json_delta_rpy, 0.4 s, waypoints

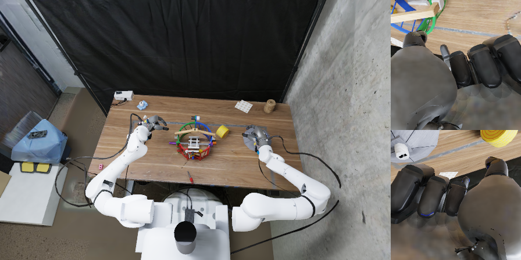R 599 -319 172, 31 45 -84, -81 59 2, 42, tips -76 -137 231, -72 -189 231, -31 -138 134, -12 -143 127, 7 -146 125. L 554 197 262, 2 -56 -83, 84 46 -29, 31, tips -53 150 220, -52 190 221, -18 147 127, 0 153 117, 17 159 112. Camera -125 -11 1378, 51 2 -86, 5 -100 1

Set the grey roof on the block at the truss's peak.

{"right": {"position": {"x": 18.4, "y": -143.6, "z": -62.7}, "rotation": {"roll": -3.0, "pitch": 0.6, "yaw": -15.6}, "grip": 0.48, "thumb": {"thumb_x": 0.0, "thumb_y": -0.1, "thumb_z": 0.0}, "index": {"index_x": 0.0, "index_y": 0.1, "index_z": 0.0}, "little": {"little_x": 0.0, "little_y": -0.2, "little_z": -0.2}}, "left": {"position": {"x": 0.0, "y": -0.2, "z": 0.0}, "grip": 0.35, "thumb": {"thumb_x": 0.0, "thumb_y": 0.1, "thumb_z": 0.0}, "index": {"index_x": 0.1, "index_y": -0.2, "index_z": 0.0}, "ring": {"ring_x": 0.0, "ring_y": -0.1, "ring_z": 0.1}}}
